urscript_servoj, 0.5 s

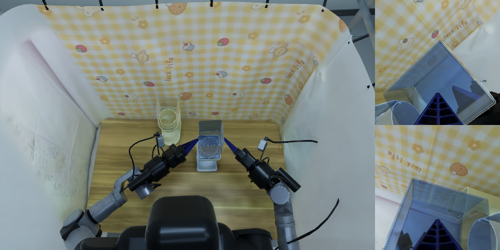R joints 11 -33 -14 -125 -105 38 -83, 408 -202 320, 82 58 0, 20 -29 -94, 0. L joints -26 37 -42 -113 25 1 28, 412 -83 315, 57 -81 14, -58 -28 77, 0. Camera 74 -40 1283, 39 -1 -92, -5 -100 -1
servoj([0.1882, -0.5741, -0.2467, -2.1768, -1.8377, 0.6643, -1.4421]) # right
rq_move(255) # right
servoj([-0.4467, 0.6380, -0.7353, -1.9733, 0.4336, 0.0092, 0.4829]) # left
rq_move(255) # left

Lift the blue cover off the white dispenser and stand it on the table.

servoj([0.3198, -0.5373, -0.2877, -2.2804, -1.8961, 0.7076, -1.4969]) # right
servoj([-0.3633, 0.6574, -0.7411, -2.0976, 0.4126, 0.0403, 0.5026]) # left
